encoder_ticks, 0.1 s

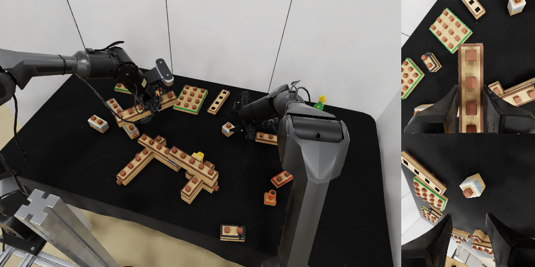R joints 13 124 -85 47 44 37, 448 -105 92, 21 58 -79, -79 -37 -48, 47. L joints -30 101 -72 14 41 8, 386 130 157, 41 -8 -91, -66 -71 -24, 31. Camera -133 -193 736, 60 20 -77, 32 -95 0
2191,3459,1085,2584,2552,2475,47,1702,3196,1229,2205,2511,2142,31

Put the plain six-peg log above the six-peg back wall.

2204,3472,1058,2551,2561,2414,47,1648,3182,1272,2231,2479,1980,0
